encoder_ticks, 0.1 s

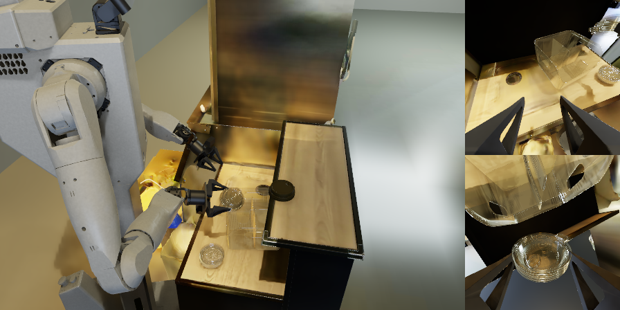R joints -13 -34 77 104 139 -33 65, 413 -1 219, 98 5 -21, 4 92 38, 88. L joints -29 45 -10 -107 25 6 16, 400 267 184, 69 -52 -51, -60 -80 0, 60. Camera 306 -1034 1135, 10 82 -56, 99 -12 0
1901,1663,2930,3232,3629,1672,2790,88,1714,2560,1936,829,2336,2122,2230,60

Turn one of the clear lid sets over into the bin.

1637,1702,3208,3136,3635,1696,3057,85,1714,2560,1936,829,2336,2122,2231,60
